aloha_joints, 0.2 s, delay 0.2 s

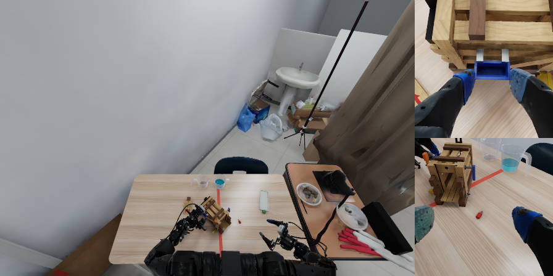R joints 0 76 -56 73 35 26 61, 234 -238 185, 62 75 -22, 77 -63 0, 79. L joints -13 -44 42 86 -36 -15 20, 318 105 96, 54 -52 -66, -69 -72 0, 35. Camera -109 75 1221, 70 2 -71, 3 -100 1
[-0.235, -0.770, 0.736, 1.499, -0.635, -0.269, 0.352, 0.38, 0.000, 1.334, -0.982, 1.281, 0.615, 0.456, 1.065, 0.85]

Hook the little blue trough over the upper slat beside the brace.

[-0.271, -0.729, 0.744, 1.466, -0.630, -0.272, 0.368, 0.00, 0.000, 1.334, -0.982, 1.281, 0.615, 0.456, 1.065, 0.86]
